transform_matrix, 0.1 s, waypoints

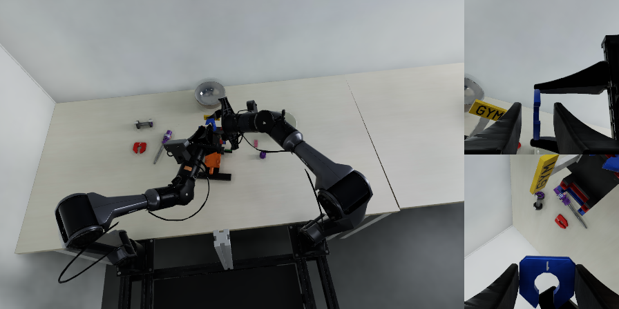R 341 -10 288, 45 66 -60, -70 -16 -70, 45. L 317 20 295, 92 -38 -1, -32 -79 53, 27. Camera -156 -33 998, 47 -3 -88, -9 -100 -1
right matrix: 0.553 -0.700 0.452 0.341 -0.736 -0.156 0.659 -0.010 -0.391 -0.697 -0.601 0.288; gripper: 0.045
left matrix: 0.208 -0.319 0.925 0.317 0.483 -0.788 -0.381 0.020 0.850 0.526 -0.010 0.295; gripper: 0.027

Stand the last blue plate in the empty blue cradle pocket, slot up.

right matrix: 0.557 -0.696 0.453 0.341 -0.735 -0.158 0.660 -0.010 -0.388 -0.700 -0.599 0.288; gripper: 0.000
left matrix: 0.209 -0.322 0.924 0.317 0.461 -0.800 -0.383 0.018 0.862 0.506 -0.019 0.294
